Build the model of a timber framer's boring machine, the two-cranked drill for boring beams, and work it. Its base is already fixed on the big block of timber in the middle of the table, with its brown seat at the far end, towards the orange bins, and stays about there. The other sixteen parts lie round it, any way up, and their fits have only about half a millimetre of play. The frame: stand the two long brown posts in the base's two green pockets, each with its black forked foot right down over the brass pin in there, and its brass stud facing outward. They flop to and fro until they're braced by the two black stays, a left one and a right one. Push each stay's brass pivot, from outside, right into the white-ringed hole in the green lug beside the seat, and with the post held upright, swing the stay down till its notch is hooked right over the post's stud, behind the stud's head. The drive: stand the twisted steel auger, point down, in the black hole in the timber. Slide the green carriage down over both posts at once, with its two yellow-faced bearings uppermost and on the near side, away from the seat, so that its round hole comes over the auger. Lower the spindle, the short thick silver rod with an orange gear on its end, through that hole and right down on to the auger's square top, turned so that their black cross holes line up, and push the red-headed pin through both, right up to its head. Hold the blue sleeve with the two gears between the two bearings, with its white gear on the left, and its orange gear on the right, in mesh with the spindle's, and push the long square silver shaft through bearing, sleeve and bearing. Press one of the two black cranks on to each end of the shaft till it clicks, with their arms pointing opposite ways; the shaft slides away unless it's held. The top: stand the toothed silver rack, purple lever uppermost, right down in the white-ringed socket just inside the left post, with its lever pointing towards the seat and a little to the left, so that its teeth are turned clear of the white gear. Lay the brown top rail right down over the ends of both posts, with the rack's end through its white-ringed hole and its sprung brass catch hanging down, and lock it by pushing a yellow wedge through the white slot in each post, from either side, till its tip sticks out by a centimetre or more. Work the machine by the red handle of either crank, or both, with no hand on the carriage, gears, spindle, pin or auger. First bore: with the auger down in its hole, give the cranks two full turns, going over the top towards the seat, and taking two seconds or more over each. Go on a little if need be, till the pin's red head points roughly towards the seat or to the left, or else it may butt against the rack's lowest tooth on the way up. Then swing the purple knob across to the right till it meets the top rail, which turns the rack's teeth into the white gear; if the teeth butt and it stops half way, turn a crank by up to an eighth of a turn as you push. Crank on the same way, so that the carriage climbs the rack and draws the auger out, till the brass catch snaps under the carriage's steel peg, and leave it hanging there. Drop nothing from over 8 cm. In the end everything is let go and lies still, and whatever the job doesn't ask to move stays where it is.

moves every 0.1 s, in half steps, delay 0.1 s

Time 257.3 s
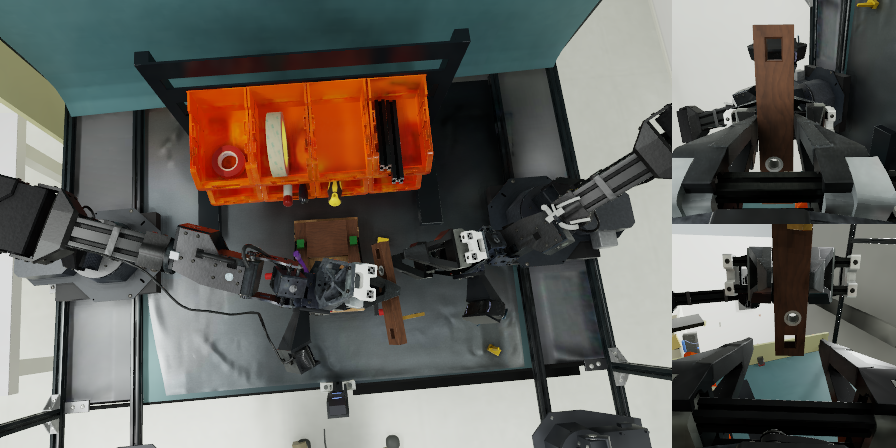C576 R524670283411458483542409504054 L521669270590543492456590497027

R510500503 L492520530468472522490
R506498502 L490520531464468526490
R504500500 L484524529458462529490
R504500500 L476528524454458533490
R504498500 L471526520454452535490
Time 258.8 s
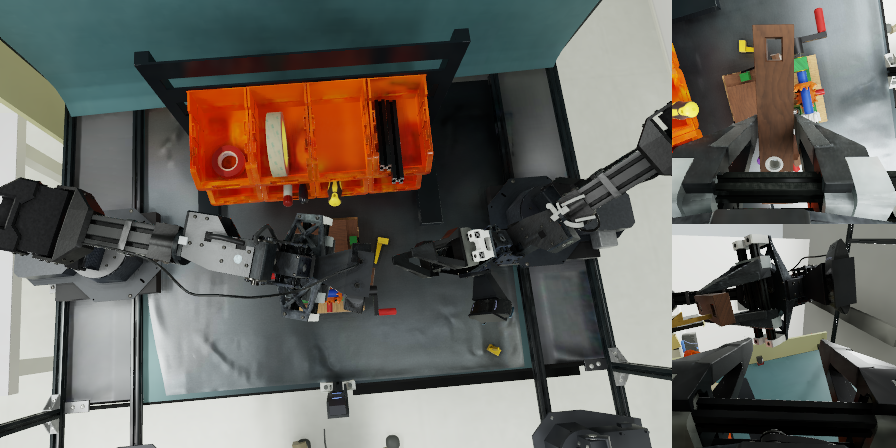C576 R526670283411458483542409504054 L498686281535593504492508401027

L504574498487474513490
L506556498494490506490
L504532502
L502512506
L502508506
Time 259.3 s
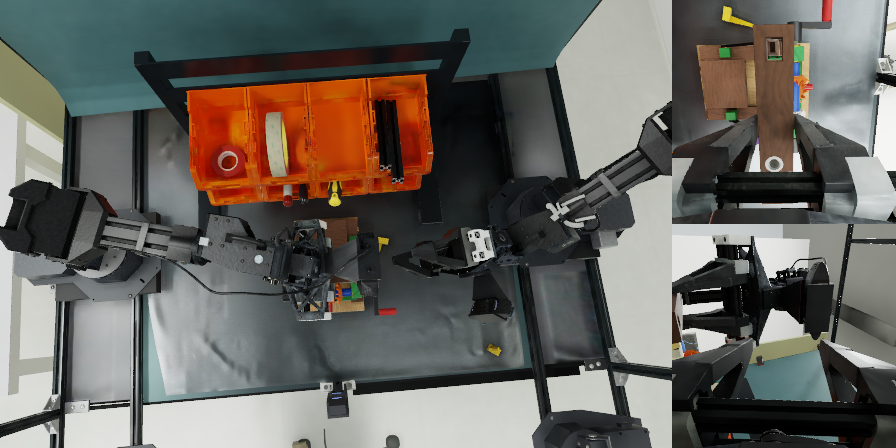C576 R526670283411458483542409504054 L497695280528596501507499400027

L502506504
L500506502
hold
hold
hold
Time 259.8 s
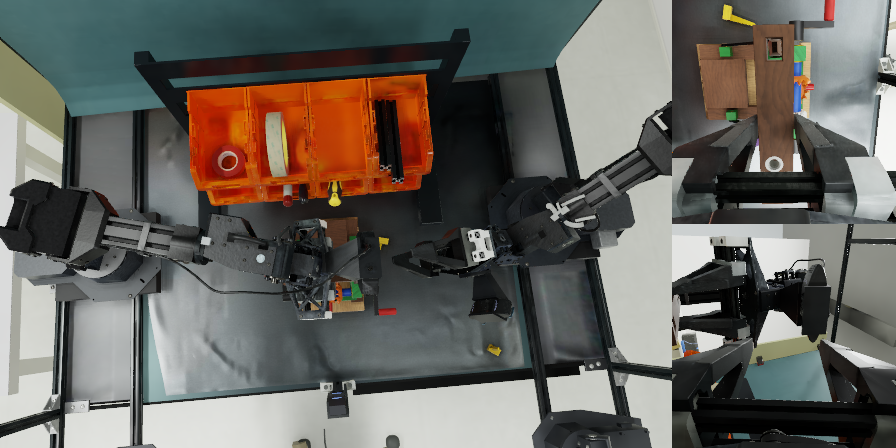C576 R526670283411458483542409504054 L497696280527596501507499400027

hold
L500506502
L500514500500498502490
L502516500498498504490
L500514502
L500514500
L500514500
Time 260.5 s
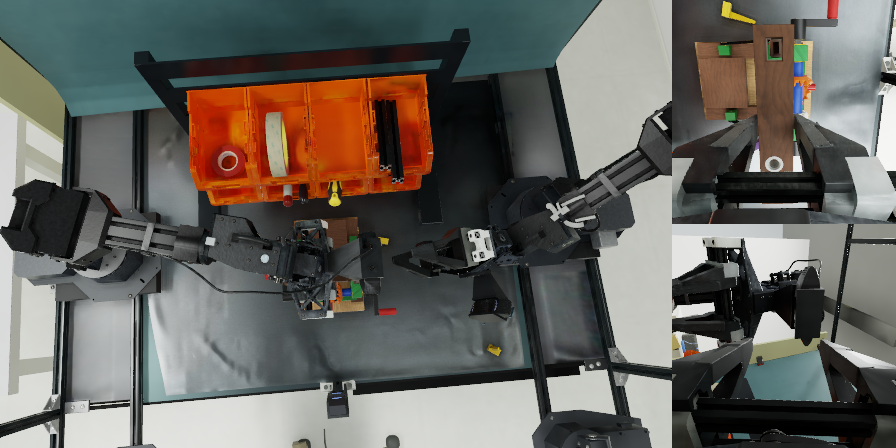C576 R526670283411458483542409504054 L497698281526597501508499400027

L500512498
L498512500
L498514502
L498510502
L498510500
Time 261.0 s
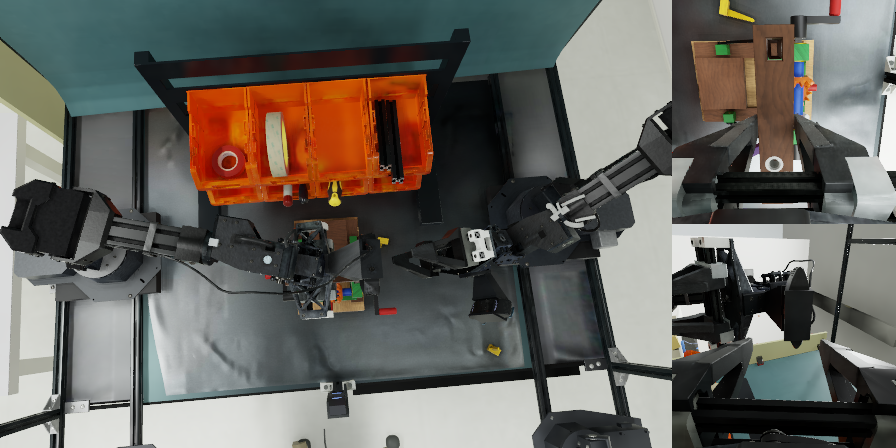C576 R526670283411458483542409504054 L497702281526597501508499400027

L498510502
L500506502
L500508502
L500510502
L500512500
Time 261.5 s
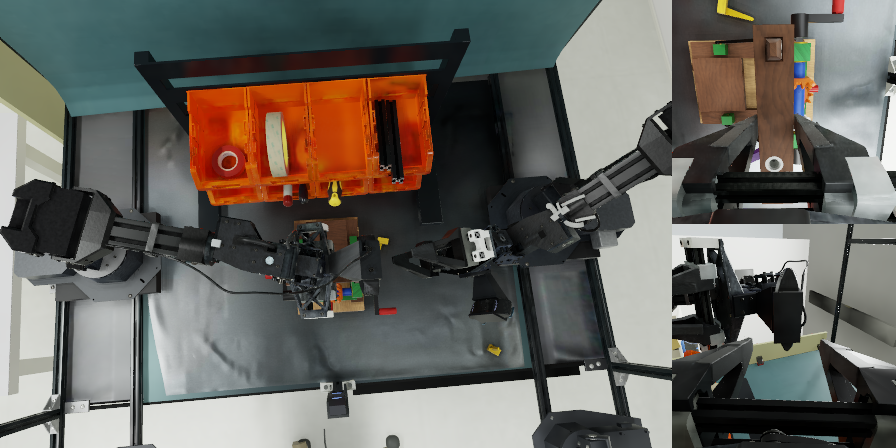C576 R526670283411458483542409504054 L497705281525597501508499400027

L500512500
L498512500
L498514500
L500514500
L500514500
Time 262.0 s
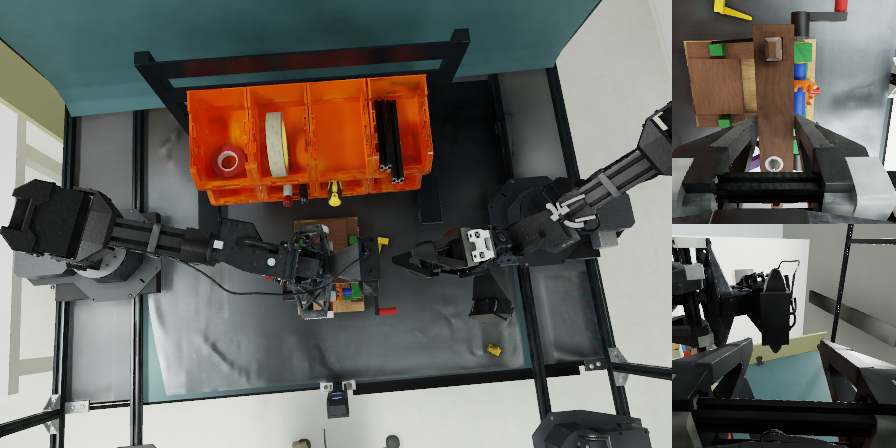C576 R526670283411458483542409504054 L497708281526597501508499400027

L500500500
L500500500500500500490
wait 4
L500502500500500500514
L500502502500500500510
L498502500500500500508
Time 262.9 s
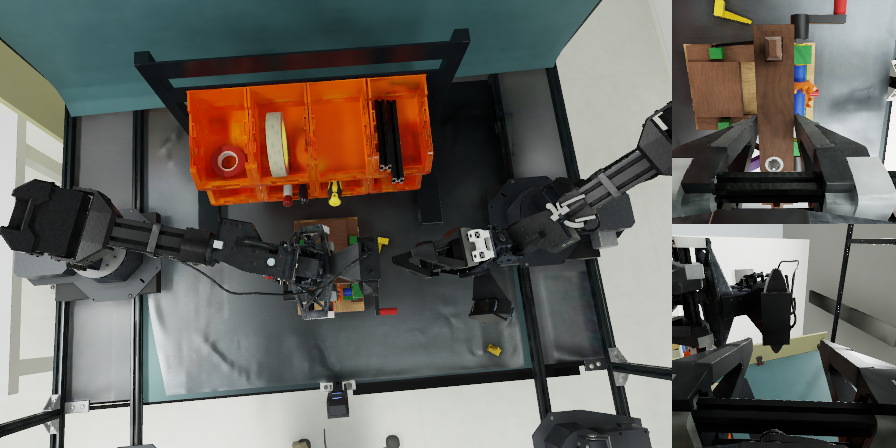C576 R526670283411458483542409504054 L498708281527596501508499400032

hold
hold
hold
R490516477503494490500 L496468496498500498500
R479530456505488480500 L491438491498502494500
R474550434508480466500 L486418493498502494500
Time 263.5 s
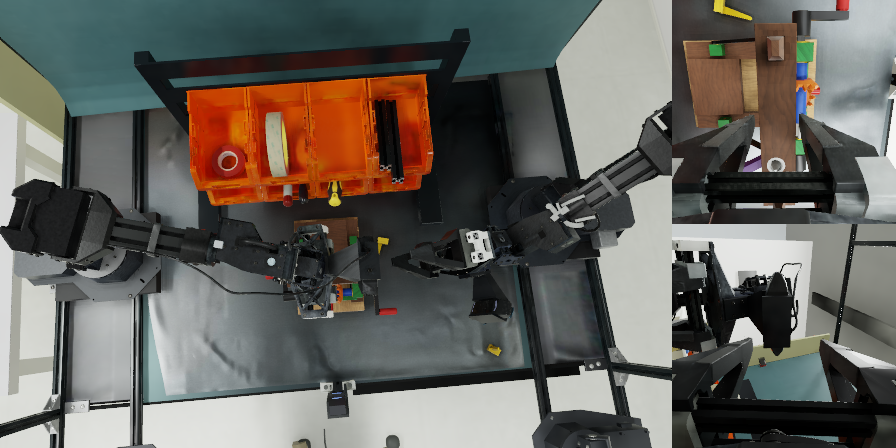C576 R525672282410461481539408504054 L497708281526597501508499400036

R475566422511476459500 L482408495498502494500
R484586409515470451500 L480412495500500496519
R491598399518468445500 L480418497500500498519
R507608398522466439500 L486438497500502496512
R523610399522464437500 L492456493498502494500
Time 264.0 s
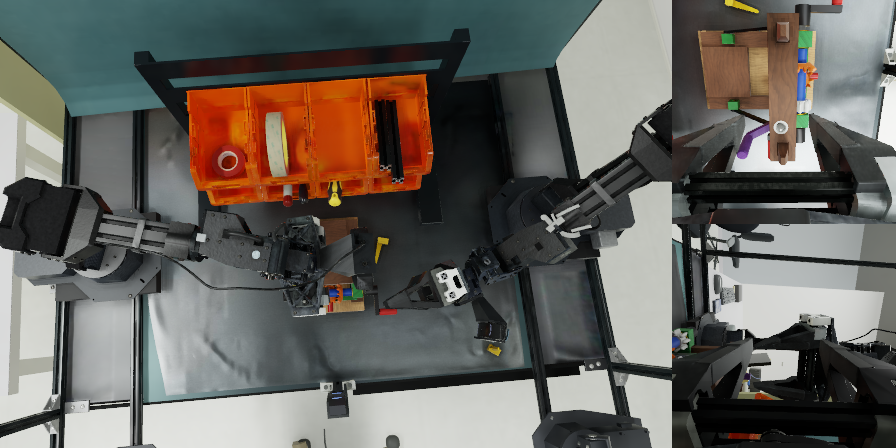C576 R521690264408498460504400497054 L494696282524597502509499400053

R540608411524466437500 L497470492498502494500
R552606417528466438500 L499474492498502494500
R569598428530466440500 L499472492498502494500
R580594439530468440500 L499474492498502494500
R591586452532468440500 L498480494
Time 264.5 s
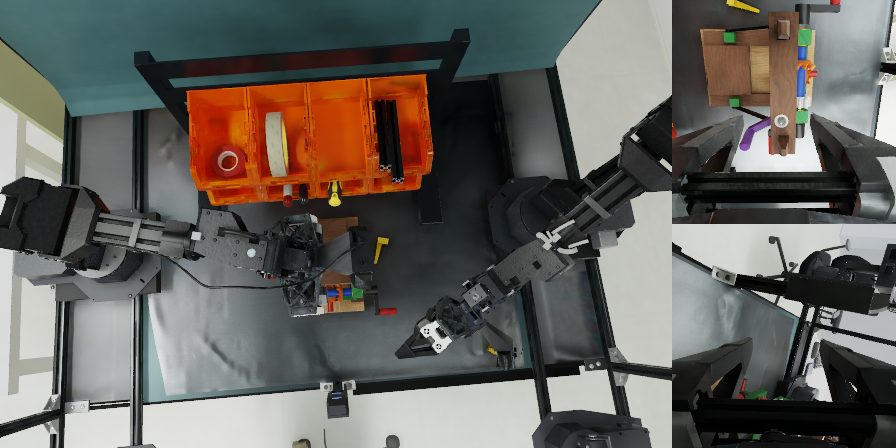C576 R532714246432548444462412471054 L493693282525597501509499400055

R599578463534468440500 L498488494
R608568481540468443500 L500494496
R613562492542470443500 L500496498
R616548506542470445500
R617540518544470445500
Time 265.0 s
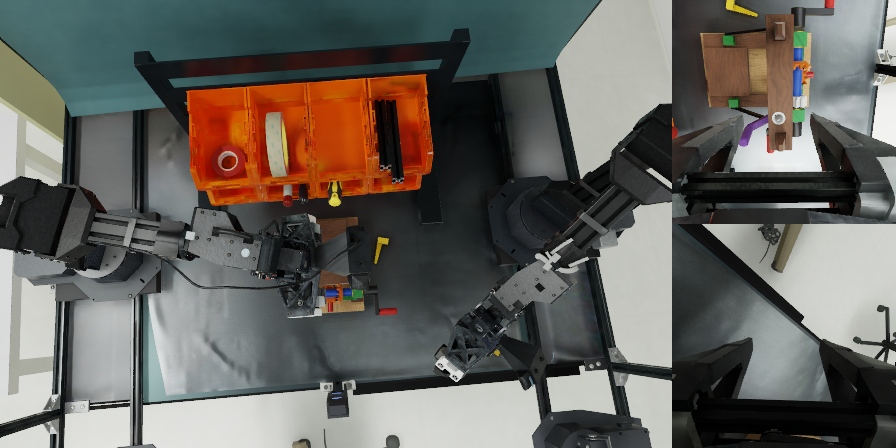C576 R555732241476585453440449438054 L493691281526596501509499400055

R612524530546472447500
R608512535546472449500
R588522532537478462500
R574540527528484472500
R543530515515492485500
